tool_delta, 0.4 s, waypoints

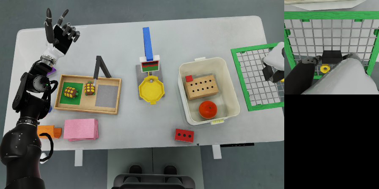R 415 743 302, 12 99 0, -13 2 99, 45, tips 34 93 227, 44 156 226, 11 109 168, -6 123 161, -22 138 155. L -290 634 482, 52 -60 61, 15 77 63, 94, tips -70 60 227, -75 178 213, -16 105 170, 1 120 164, 17 134 159. Camera 869, -5 96 29, 100 5 0

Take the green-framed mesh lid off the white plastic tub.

R480514565500501503482t501500500i500500500
